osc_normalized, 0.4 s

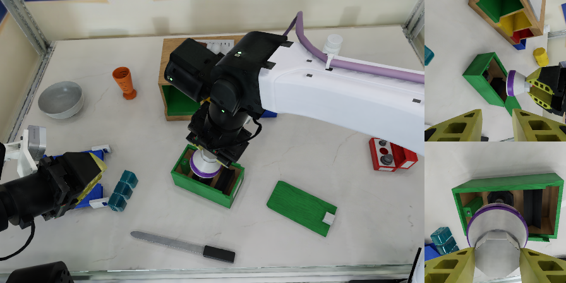R 244 37 141, 12 22 -97, -53 -81 -25, 33. L 183 222 194, 63 -55 -55, 17 -59 79, 23. Camera -41 14 619, 54 4 -84, -1 -100 -5

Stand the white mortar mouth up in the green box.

[-0.058, -0.097, 0.101, 0.391, -0.007, -0.027, 1.00, -0.026, -0.204, 0.059, -0.264, -0.135, -0.272, 0.52]
